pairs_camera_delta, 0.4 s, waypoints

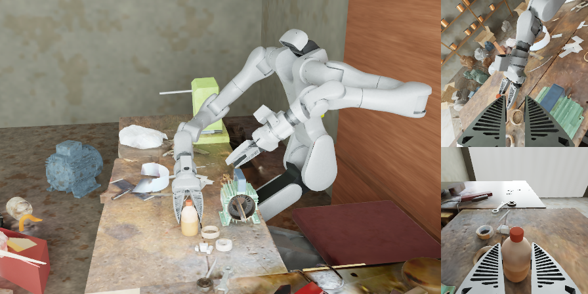R -103 237 1626, 12 75 -65, -99 4 -13, 61. L 44 50 1637, -74 58 35, 55 22 80, 38. Camera 844, 0 -94 -34

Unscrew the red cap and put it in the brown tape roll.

R: position x=+0 y=-8 z=-3 rotation rx=+0.0 ry=-0.2 rz=+0.1 grip=-41 | L: position x=+0 y=+0 z=+0 rotation rx=-0.2 ry=+0.5 rz=+0.1 grip=+1
